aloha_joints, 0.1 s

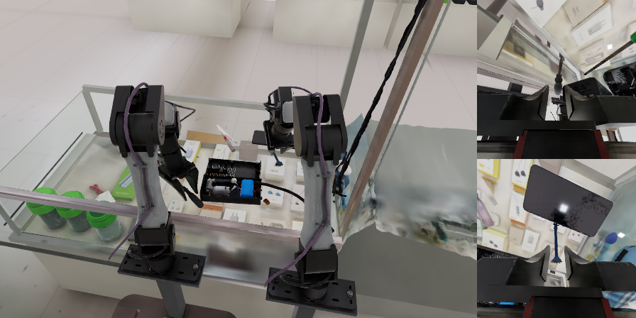R joints 15 120 83 -22 -3 -5, 462 -57 28, 49 18 -85, 35 -94 1, 32. L joints 12 104 59 -56 9 -38, 230 186 21, -15 -20 -97, 78 -63 1, 36. Camera -370 -74 774, 71 13 -69, 18 -98 0
[0.205, 1.811, 1.028, -0.982, 0.162, -0.661, 0.41, 0.264, 2.088, 1.448, -0.385, -0.044, -0.080, 0.36]

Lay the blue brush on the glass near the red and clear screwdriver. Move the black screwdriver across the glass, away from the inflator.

[0.207, 1.833, 1.030, -0.973, 0.161, -0.659, 0.39, 0.268, 2.121, 1.450, -0.379, -0.042, -0.087, 0.38]
